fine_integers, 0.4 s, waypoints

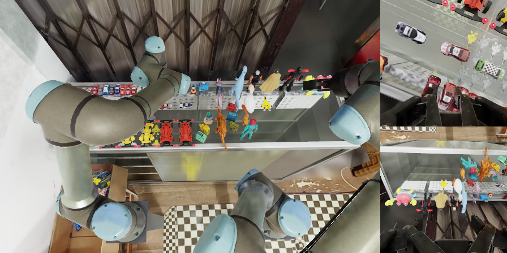R 379 -368 436, 48 0 -88, -1 100 -1, 87. L 631 171 53, 0 0 -100, -39 92 0, 33. Camera -13 55 1033, 40 -2 -92, -2 -100 1
37937,-36782,43641,-160,26385,-62,8717,63067,17141,5278,-6245,30782,-36,3261

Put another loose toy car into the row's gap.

37938,-36782,43645,-160,26384,-62,8717,60127,20199,5278,-13593,28358,-5,3201
